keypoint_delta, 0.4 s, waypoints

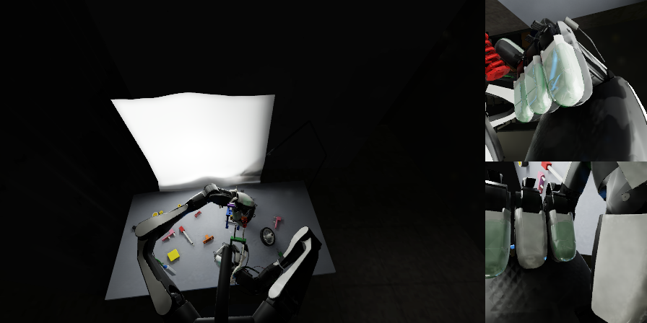R -50 1049 287, 6 84 54, 99 2 -15, 9, tips 44 87 62, 47 56 69, 19 76 -1, 32 72 -13, 47 73 -29. L 18 909 355, 23 62 -75, 80 32 51, 17, tips 15 -92 64, 20 -51 71, 9 -76 -4, 27 -74 -14, 44 -77 -30. Camera 1200, 1 78 63, 100 -1 0

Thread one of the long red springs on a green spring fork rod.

R500501500508500499491500501t500500500i500500500 L498510495487495491515506508t500500500
